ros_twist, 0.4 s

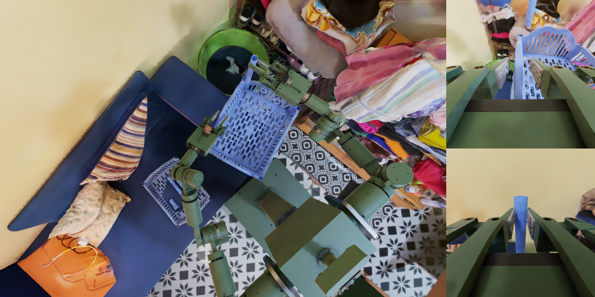R 684 -275 828, 97 23 -5, 23 -97 -4, 21. L 648 -80 625, 23 -84 -49, -93 -33 14, 38. Camera 502 40 1640, 3 -3 -100, -66 -75 0

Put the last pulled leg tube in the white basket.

right_twist: {linear: {x: -0.069, y: 0.098, z: -0.009}, angular: {x: 0.65, y: 0.22, z: 0.38}}
right_gripper: {position: 0.000}
left_twist: {linear: {x: -0.024, y: 0.026, z: 0.112}, angular: {x: -0.08, y: -0.05, z: 0.02}}
left_gripper: {position: 0.048}
